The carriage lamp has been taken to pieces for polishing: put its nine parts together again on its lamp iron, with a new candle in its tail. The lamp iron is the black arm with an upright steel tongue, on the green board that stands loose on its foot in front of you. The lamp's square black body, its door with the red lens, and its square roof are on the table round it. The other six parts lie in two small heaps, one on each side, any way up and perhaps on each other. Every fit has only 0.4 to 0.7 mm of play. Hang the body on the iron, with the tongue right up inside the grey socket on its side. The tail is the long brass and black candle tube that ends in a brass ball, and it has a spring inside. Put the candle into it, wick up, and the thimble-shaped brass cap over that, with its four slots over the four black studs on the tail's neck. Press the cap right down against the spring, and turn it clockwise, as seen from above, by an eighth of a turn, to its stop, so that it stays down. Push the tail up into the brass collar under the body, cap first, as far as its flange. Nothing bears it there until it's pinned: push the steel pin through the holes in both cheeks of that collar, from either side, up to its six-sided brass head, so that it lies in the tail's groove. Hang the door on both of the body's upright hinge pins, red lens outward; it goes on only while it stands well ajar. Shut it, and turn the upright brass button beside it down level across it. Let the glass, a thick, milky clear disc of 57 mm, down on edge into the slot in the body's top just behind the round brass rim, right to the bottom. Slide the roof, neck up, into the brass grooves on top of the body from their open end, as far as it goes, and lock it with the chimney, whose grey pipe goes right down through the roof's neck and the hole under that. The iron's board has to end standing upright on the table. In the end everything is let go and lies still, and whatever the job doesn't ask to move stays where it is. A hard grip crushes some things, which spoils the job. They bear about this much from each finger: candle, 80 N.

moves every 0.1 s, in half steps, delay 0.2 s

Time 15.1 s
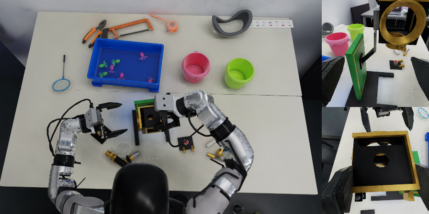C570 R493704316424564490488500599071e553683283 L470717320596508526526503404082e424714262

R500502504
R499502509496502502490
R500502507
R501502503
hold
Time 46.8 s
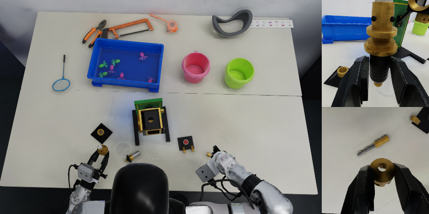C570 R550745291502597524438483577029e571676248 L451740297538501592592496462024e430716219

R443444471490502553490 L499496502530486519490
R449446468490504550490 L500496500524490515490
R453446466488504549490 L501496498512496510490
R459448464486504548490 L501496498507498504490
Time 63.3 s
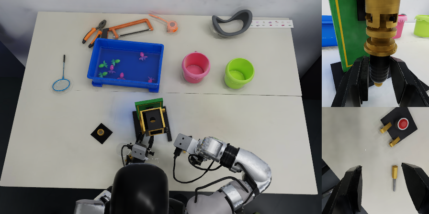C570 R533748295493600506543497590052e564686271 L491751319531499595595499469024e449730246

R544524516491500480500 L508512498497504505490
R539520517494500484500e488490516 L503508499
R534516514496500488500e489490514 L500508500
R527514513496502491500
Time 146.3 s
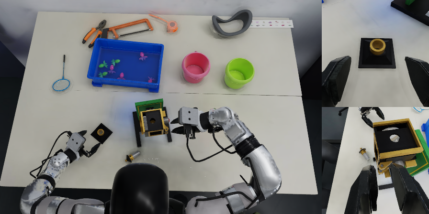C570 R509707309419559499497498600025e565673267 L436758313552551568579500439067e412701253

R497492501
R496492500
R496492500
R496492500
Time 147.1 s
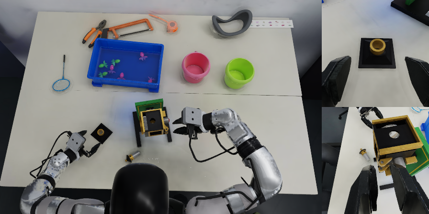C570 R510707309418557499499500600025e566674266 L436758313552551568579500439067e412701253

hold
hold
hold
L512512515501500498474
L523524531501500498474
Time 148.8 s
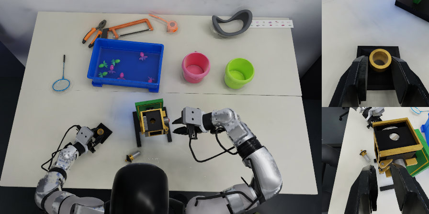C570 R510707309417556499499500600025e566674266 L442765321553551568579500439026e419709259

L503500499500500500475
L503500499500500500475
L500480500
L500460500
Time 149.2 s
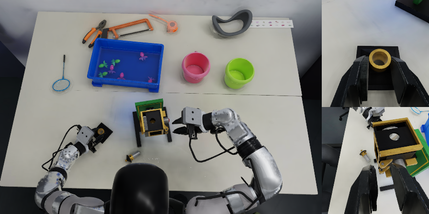C570 R510707309417556499499500600025e566674266 L442765321552551568579500439025e418709258

L517430492501510498490
L535410486500518496490
L554396478500530496490
L567388473502536494490
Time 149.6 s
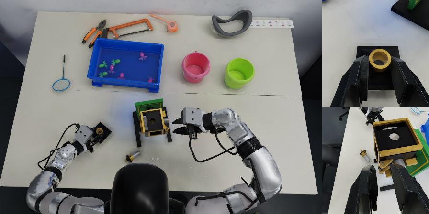C570 R510707309417556499499500600025e566674266 L442758319554553565577501436025e414702257

L573384471503540495490
L572384468502540494490
L572386468502540494490
L571386467502540494490
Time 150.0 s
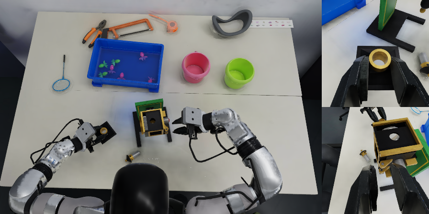C570 R510707309417556499499500600025e566674266 L451740314566553552561501421025e410688256

L568386467502540494490
L565384465500540496490
L565386465502540497490
L563388464501540498490
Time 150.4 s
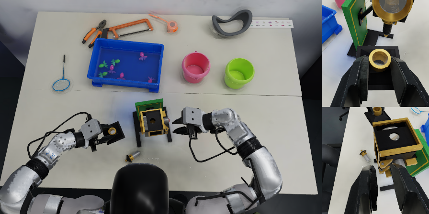C570 R510707309417556499499500600025e566674266 L462720308578552535540501408025e410677255

L570396464499540497490
L577402464499538497490
L583440474498528499490e517536567
L579476484497518501490e525542573
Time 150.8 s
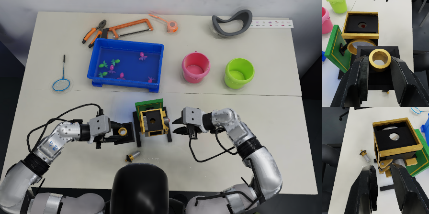C570 R510707309417556499499500600025e566674266 L475701302585552514515502401025e411674258

L571496493500510500490
L557502503
L547512504
L537516505
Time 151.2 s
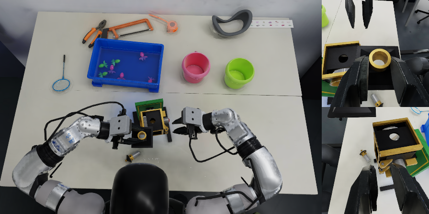C570 R510707309417556499499500600025e566674266 L489697298586551502502500400025e415681270

L530510505
L526506504
L517500503
L512500503
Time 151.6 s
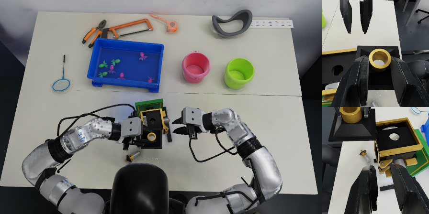C570 R510707309417556499499500600025e566674266 L495701298585552501502500400025e419684275

L511500505
L511504505
L511504505
L512504503
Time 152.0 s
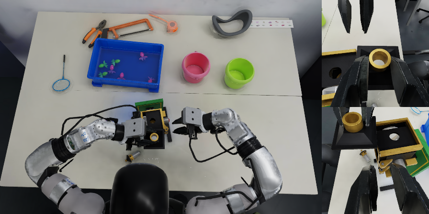C570 R510707309417556499499500600025e566674266 L497703299585553502502500400025e420685276

L511498502
L508494503
L508490503
L505488503
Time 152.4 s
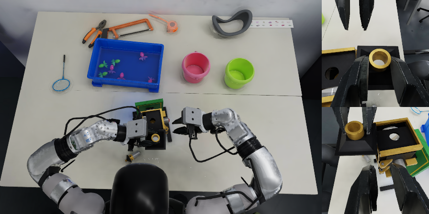C570 R510707309417556499499500600025e566674266 L498706299585553502503500400025e420686276

L505488503
L505488503
L505490503
L503492502
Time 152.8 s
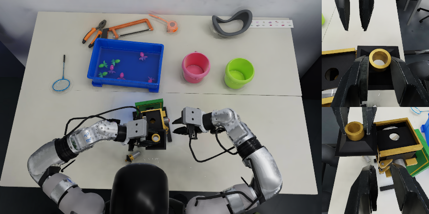C570 R510707309417556499499500600025e566674266 L498706299585552502502500400025e420686277

L502494501
hold
hold
hold
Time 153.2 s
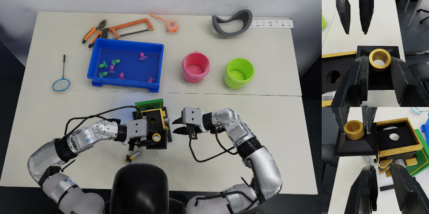C570 R510707309417556499499500600025e566674266 L498705299586551502502501400025e420687277

hold
L498510499
L496520500
L494522498
L492518497
L490510496
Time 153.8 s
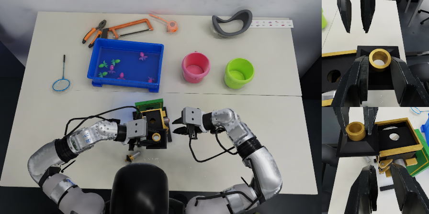C570 R510707309417556499499500600025e566674266 L498706299586551503503502400025e420687276

L489508498
L493506500499494502490
L495506504499488502490
L497506505497484501490
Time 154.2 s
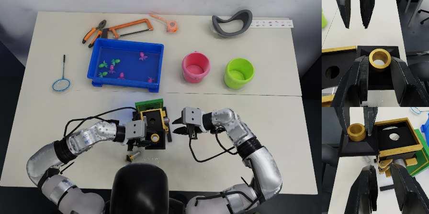C570 R510707309417556499499500600025e566674266 L497707299586550503503502400025e419688275

L497506508496482502490
L496506510498482503490
L497506512498482503490
L497504517501484503490
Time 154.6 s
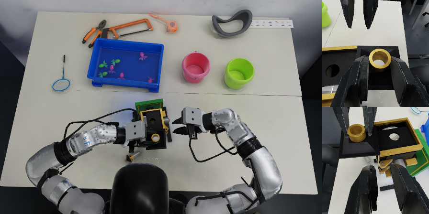C570 R510707309417556499499500600025e566674266 L498707299586550509509501400025e419688275

L493504522501488503490
L493504522502490504490
L492504521502490504490
L490504520503490502490
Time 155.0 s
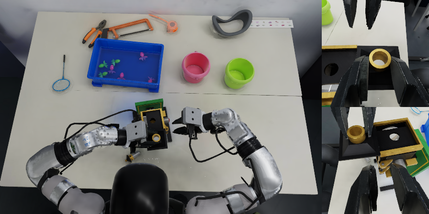C570 R510707309417556499499500600025e566674266 L498707299586550511513500401025e419688275

L491504518503490502490
L491504518503490502490
L490506520502490504490
L491504518502492504490
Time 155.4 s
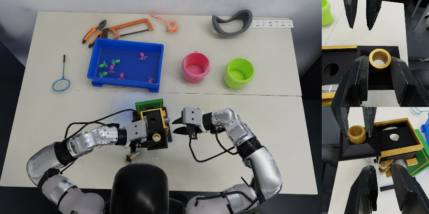C570 R510707309417556499499500600025e566674266 L499707299586550511513499401025e419688275

L490506515502494504490
L493504512502494504490
L495504508
L501502491
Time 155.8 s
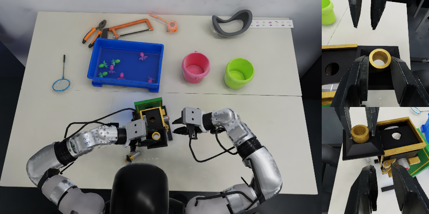C570 R510707309417556499499500600025e566674266 L498707302585550515517501401026e419688275

L505502484496508500490
L504500486496508500490
L503500488497506498490
L504500490
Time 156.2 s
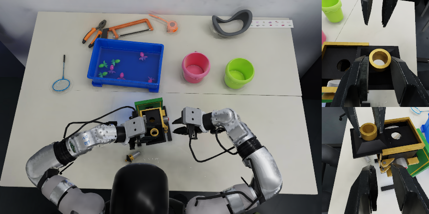C570 R510707309417556499499500600025e566674266 L497707304584551519520502402025e419688275

L503500495
hold
hold
L499500509
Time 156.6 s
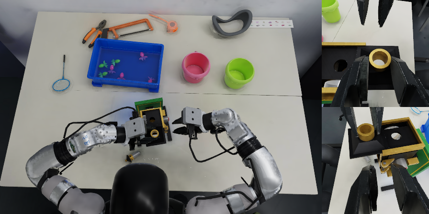C570 R510707309417556499499500600025e566674266 L497707303585551517518502402025e419688275

L498500522500498500490
L495500535
L493500545
L490500553503494502514
L486502560505490503500
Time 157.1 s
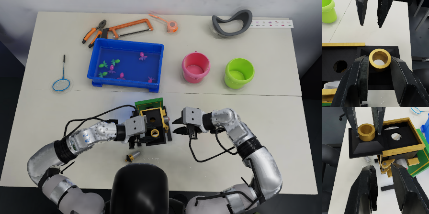C570 R510707309417556499499500600025e566674266 L497707303586550512514499401026e420688276

L485502554505488503500
L492498531503496499492
L498498522503500499491
L498498525503498499494
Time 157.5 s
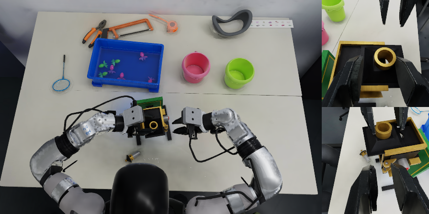C570 R510707309417556499499500600025e566674266 L495708311585551515518500402036e421688277

L499498521
L499498521
L499498521
L498498518
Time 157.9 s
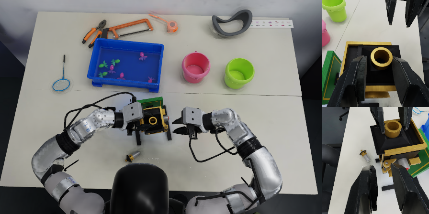C570 R510707309417556499499500600025e566674266 L495708314585551515518500402030e422688278

L500498512
L500498507
L501498506
L502498504
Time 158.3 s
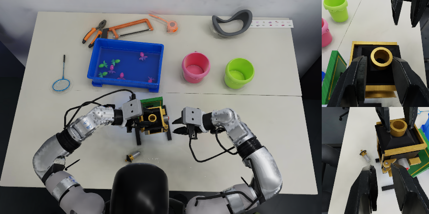C570 R510707309417556499499500600025e566674266 L494707316585551515518500402030e423688279

L502498504
L502498504
hold
hold
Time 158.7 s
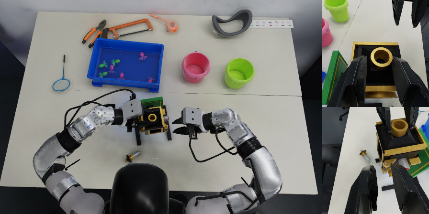C570 R510707309417556499499500600025e566674266 L495707316585551516518500402029e423688279

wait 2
L498500506
L500500512502500501500
L500500512
L498500506
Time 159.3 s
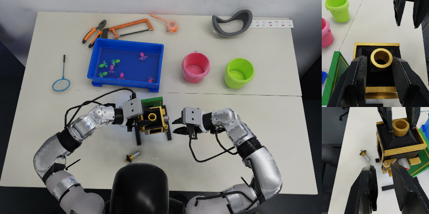C570 R510707309417556499499500600025e566674266 L495707317585551516518501402029e423688279

L498500506
L498500506
L497500505
L497500505
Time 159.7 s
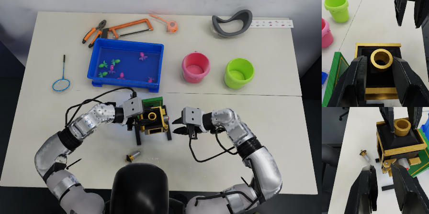C570 R510707309417556499499500600025e566674266 L495707318585551515517501401029e424688280

L497500505
L497500505
L498500503
L498500503
L498500503
L498500503
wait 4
R493494477500498496540 L499500502500500500512
R487486456503494492540 L500500500500500500512
R475488432503490488538 L500500496498502499506
R465494424504486486519 L504500490
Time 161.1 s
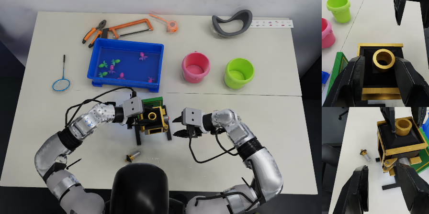C570 R510706307418557499499499600048e566673265 L495707319584551517519502402038e424688280

R463498424502486485507 L504500490
R457514433504484479500 L489492488
R454532438504482474500 L475484487
R463534453504484479500 L477482488
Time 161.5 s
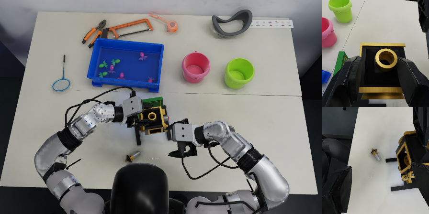C570 R504704295423564495491496599076e567670261 L494707319584551518519502402041e423688279

R465544466505484477500 L469472482
R459554474506484475500 L458462473497506498500
R466548479505486477500 L464466475
R472552485505490477500 L467464470498504499500
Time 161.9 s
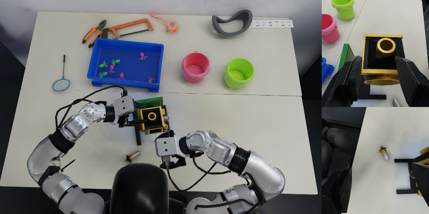C570 R496710287433574490479494597076e564669267 L487704318583552519521502402041e420685276

R467556489507488474500 L459460464499500502500
R468554487506486475500 L459462467
R471554493507488474500e433518557 L481478474498498503500
R468560494510488473500e418524555 L495490482497496505500
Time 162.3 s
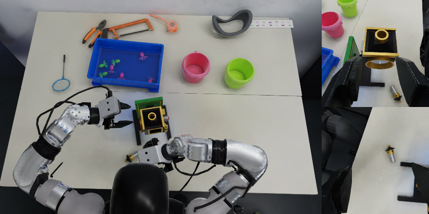C570 R489719283445583486467493594076e555670279 L477697315581554522523504403041e415680269

R470550495508488479500 L499496487497496505500
R472552506509490478500 L501496491
R470562510509490475500 L503500495
R469560511512488477500 L503500495
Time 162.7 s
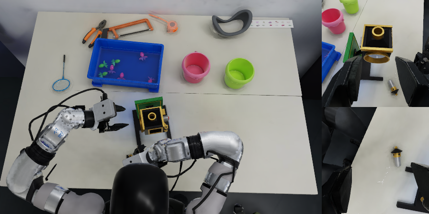C570 R482728281458590485457496590076e541674288 L475695312579557524525505403041e414677266

R476562530513492480500 L505500496
R477564540512490481500 L505500496
R475568543512488481500 L505500496
R484562547510492485500 L502502497
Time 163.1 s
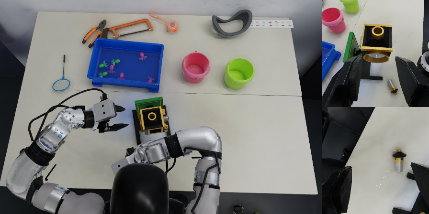C570 R476738282471595485450498586076e528678292 L475695312579557524526505403041e413677266

R492552547507494488500
R496542544507496493500
R496534536506496494500
R499528528505496496500
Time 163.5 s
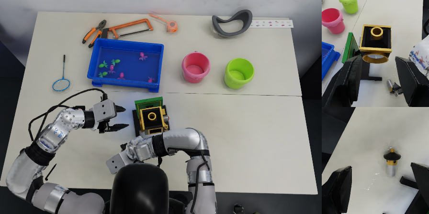C570 R472748288480597487446500584076e520682292 L475695312579557523525504403041e413677266

R499522523503496495500
R500518519503496495500
R499516516505496496500
R500516514504496498500
